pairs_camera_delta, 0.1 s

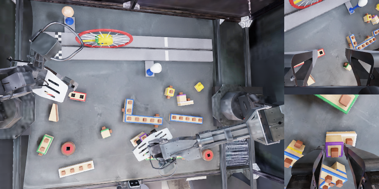R 9 178 844, -27 8 96, -82 50 -27, 31. L -212 -38 591, 31 -13 94, 87 45 -22, 49. Camera 870, 27 -7 -96

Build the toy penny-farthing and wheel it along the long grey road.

R: position x=-2 y=+0 z=+4 rotation rx=-0.1 ry=-0.1 rz=+0.0 grip=+13 | L: position x=+0 y=+0 z=+0 rotation rx=+0.1 ry=+0.1 rz=-0.1 grip=+1
